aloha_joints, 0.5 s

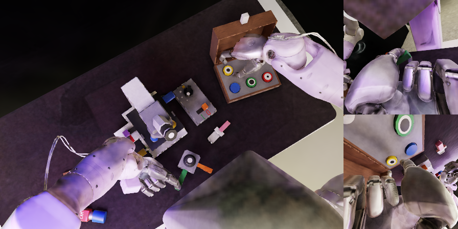R joints 18 -66 67 92 -125 21 16, 431 -324 63, 0 22 -97, -100 -1 0, 42, tips -59 -68 199, -54 -117 198, -28 -76 100, -9 -79 93, 10 -87 83. L joints 105 -15 -59 91 7 40 -18, 195 49 85, -94 -33 -5, 1 15 -99, 20, tips -47 82 195, -47 111 195, -23 75 103, -3 77 97, 16 85 87. Camera 247 38 952, 17 -11 -98, -54 -84 0
[1.825, -0.270, -1.027, 1.596, 0.124, 0.700, -0.321, 0.21, -0.047, 0.082, 0.195, -0.047, 0.111, 0.195, -0.023, 0.075, 0.103, -0.003, 0.077, 0.097, 0.016, 0.085, 0.087, 0.307, -1.149, 1.176, 1.613, -2.187, 0.375, 0.287, 0.45, -0.059, -0.068, 0.199, -0.054, -0.117, 0.198, -0.028, -0.076, 0.100, -0.009, -0.079, 0.093, 0.010, -0.087, 0.083]

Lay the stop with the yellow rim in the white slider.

[1.825, -0.270, -1.027, 1.596, 0.124, 0.700, -0.321, 0.05, -0.047, 0.081, 0.195, -0.047, 0.111, 0.195, -0.023, 0.075, 0.103, -0.003, 0.077, 0.097, 0.016, 0.085, 0.087, 0.333, -1.140, 1.149, 1.588, -2.209, 0.363, 0.301, 0.47, -0.059, -0.068, 0.199, -0.054, -0.117, 0.198, -0.028, -0.076, 0.100, -0.009, -0.079, 0.093, 0.009, -0.087, 0.083]
